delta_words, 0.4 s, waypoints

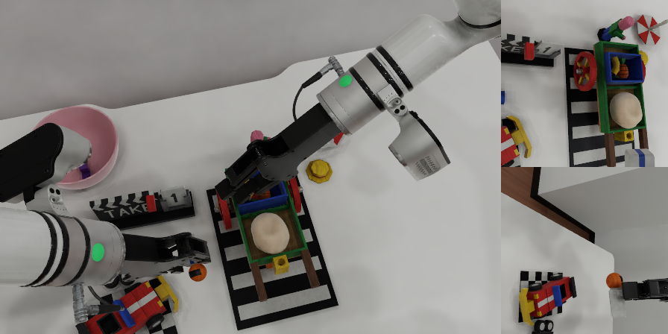R -16 533 250, -76 51 -40, -46 -86 -22, 30. L -72 563 176, 46 86 22, 85 -50 16, 32. Camera 804, 0 89 46, 100 0 0

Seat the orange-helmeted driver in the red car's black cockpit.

R left 53 down 40 near 43 tipaway 1 ccw 3 tipleft 5 close 1 L up 1 tipaway 0 close 32
